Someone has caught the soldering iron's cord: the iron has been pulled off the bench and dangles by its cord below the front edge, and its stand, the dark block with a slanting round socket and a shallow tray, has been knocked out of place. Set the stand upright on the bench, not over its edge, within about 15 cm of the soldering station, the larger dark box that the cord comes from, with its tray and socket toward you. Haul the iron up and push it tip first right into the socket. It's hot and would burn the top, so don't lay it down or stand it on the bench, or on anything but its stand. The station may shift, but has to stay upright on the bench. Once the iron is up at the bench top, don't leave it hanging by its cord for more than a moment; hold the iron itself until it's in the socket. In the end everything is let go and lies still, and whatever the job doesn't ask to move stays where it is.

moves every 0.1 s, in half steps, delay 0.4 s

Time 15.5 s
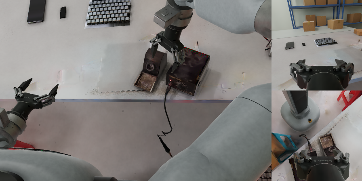C562 R503680361476596484431495572085e564576302 L401681356523534591596506474102e354652201

R508502463498514504500 L543484485494510504500
R506504468498514504500 L543492487496508504500
R509508461498520504500 L555506478492510507500
R517512451496524506500 L570504471488514505500e487520543
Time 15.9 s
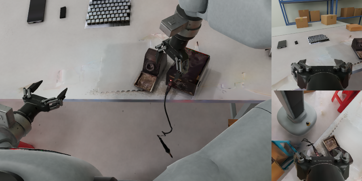C562 R505679353471595486441493580085e572576293 L412680351528542587594507466096e352652203

R508508465498514504500 L543498485494510502500e480512537
R508510469498514504500 L541504485496510504493
R510514467498520506500 L553520478490510507493
R515522457496524506500 L564526472489516509494e393478673
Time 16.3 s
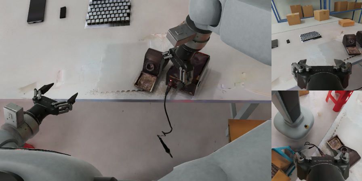C562 R507680346467594490452492587085e577578284 L422680346532548582591508459095e349654209

R508514469498514504500 L537514484494510506500
R506518470498514504495 L535518486496508506500
R510524469498520504495 L549530479492510507500e487500599
R515530457496524506500 L559536476490514507500e490498619
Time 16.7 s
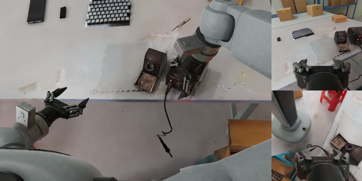C562 R510683340462592494464492593085e582580274 L433683342536554576588507453089e336654228

R508518471496514504500 L533522488494510506500
R510522473496514504500 L531526488494508506494
R512530473498520504500 L543536483492508507494e516508567
R515540461496526506500 L555542478490512507495
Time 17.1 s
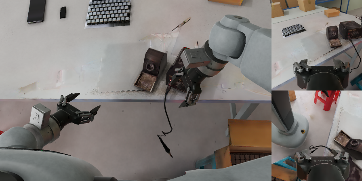C562 R512686335459591499477491597081e585583265 L442688337540560570584508446088e330653248

R508524471496514504500 L531526490496508504500
R508526475496514504495 L529530490496506504500
R511534477498520504495 L539542483492508505500e525508548
R516548465496526506500 L549548481490510507500e532508560
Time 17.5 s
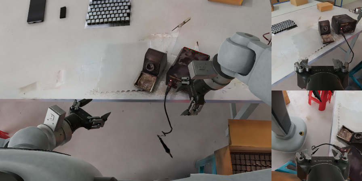C562 R514690331457590503488491599081e587586258 L450693334541564564580507441084e332654261

R506530474496516504500 L526530494496506504500
R509534477496514504500 L527532490496506504494
R511544483498520506500 L535546486494508506494e527506542
R518560471494524506500 L545556481492510505500e536504554
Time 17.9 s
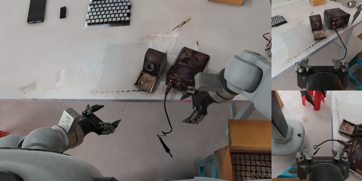C562 R517697327455589509503492600077e588589250 L459701329544570557575506435082e337656271

R513538477496514504500 L522536497496506504500
R513542483496514502500 L522540493494504504500
R515556491498522504500 L531548488494506504500e531500542
R519572479494524506500 L539562483492508507500e538498552
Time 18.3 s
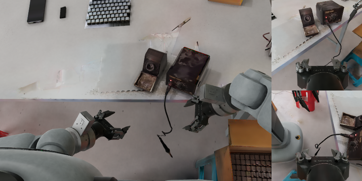C562 R519705323453587514516493598077e588590245 L467709326545573551572505430077e343658278

R515548481496514502500 L518538499498506506500
R515550487496514502495e499512510 L520540495496506504495
R514560493498520504495 L529552490494506504495e533496540
R519572485496520504500 L533558488494506504500e541494549
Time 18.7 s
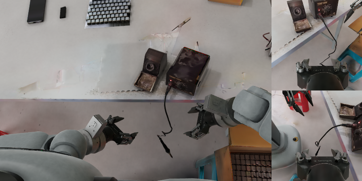C562 R521714321452585520529494595077e588591245 L473718323546576546568503427077e348659285

R513548485496512502500 L518538499498504504500
R513540489496510502500 L514532497496504504500
R510538493498512502500 L518530495496504502500e526488536
R511540489496512500500 L516530497498504502500e527482546
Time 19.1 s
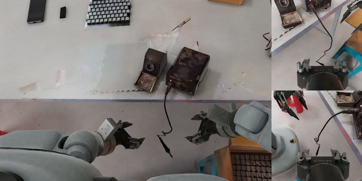C562 R524725320452584525541496591073e588593249 L479727320546579541565502424073e354659291

R507532487496508502500 L510524501500504504500
R508524493498506502500 L510520499
R508522493 L508516499498502502500e518486529
R506518494498506500500 L506514500e518480537
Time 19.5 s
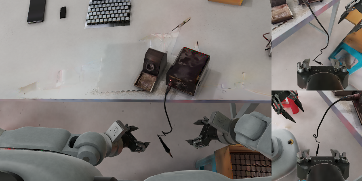C562 R526733319453584528549498587073e587595253 L484734318546581537562501422072e359658297

R506516494498506502500 L506510506
R506518494498504502500 L506512502500502502500
R506518494500504500500 L504514502e516488523
R504512494 L502508502e511486521
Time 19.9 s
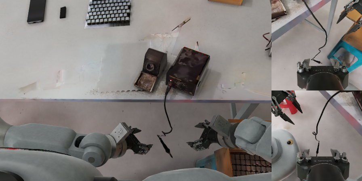C562 R527737319453583530552499585073e587597256 L486737317545582535561500421072e363656302

R501506492 L498502506
L498500504
L498500506
L498500504
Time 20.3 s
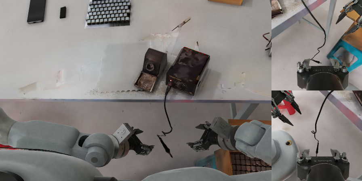C562 R528739319453583531555499584073e587598258 L487739316545582534560500420072e366654306

hold
hold
hold
hold
hold
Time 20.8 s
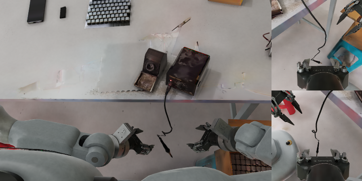C562 R528740318454583531555500583073e586599258 L487740317545582534560501420072e365653307

hold
R484514503509510507500 L494508500497504488500
R470526506519518515500 L488516499494506476500
R463538490519520517494 L472526500496506474500
R463540488519522515494 L478524497496506472500
R461540491519520515494 L476528494494506474495
R459538493519520517500 L474528496496506474495
R464538496521520517500 L474528496496508474500
R462540495521520517500e466596494 L474532494494508474500
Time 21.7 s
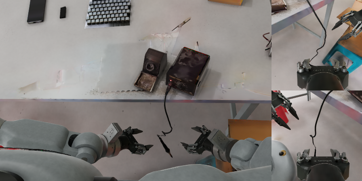C562 R523744320451573549566494575070e585606262 L486742317560574530555489418072e357650305

R460542497521520517495e460604479 L474532500496506474500
R462542503521522517495 L472532498496506474500e486518465
R461546515517516513490 L470532498496506476500e492520466
R473544522513516509492 L474528504497502480500
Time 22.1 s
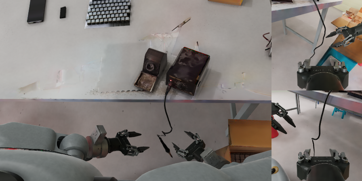C562 R515750321452557567578492562066e579621267 L483745315576560524547475415068e349649301

R482532525511514507494 L480524507497502486500
R487524523506508504489 L488518501497502488500
R494520524502502500490 L490514503499502490500
R494512524502500498493e483518485 L492512499499502492500
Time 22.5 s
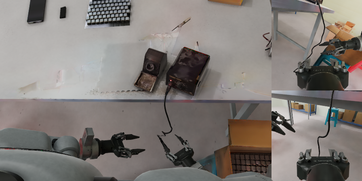C562 R507757322455543578585493552060e572640258 L480748314587546519537465414068e347651297

R495510522e485516479 L494508500500500494500
R497508514 L494508500498500496500
R497508512 L496506498498502496500
R495508512 L498504500500502494500
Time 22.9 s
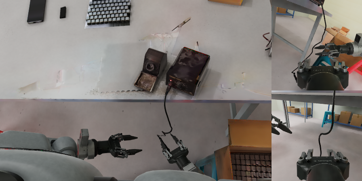C562 R503763326458538582588494547047e565650249 L478751314591537516532460414068e348654294

R493506516e487514485 L498506500
R495506516e487514479 L496508498498500496500e503514480
R501502508500502500460 Le499510482
R500502502500500500460 L498504500
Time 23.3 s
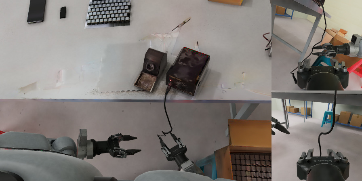C562 R502765329459538583588493547046e562653247 L477752315593533515529459414068e349655293

R498500500500498500465
R500498502500498500485
hold
hold
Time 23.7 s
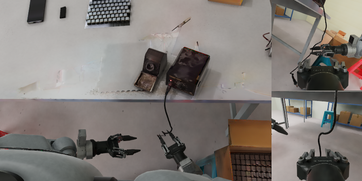C562 R501766332459538583588493546035e560655245 L476753315594531515528457414068e350657291

hold
hold
hold
hold
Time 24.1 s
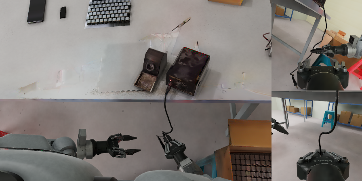C562 R501766331459538583588493547005e560655245 L476753315594531515528457414068e350657291

hold
hold
hold
hold
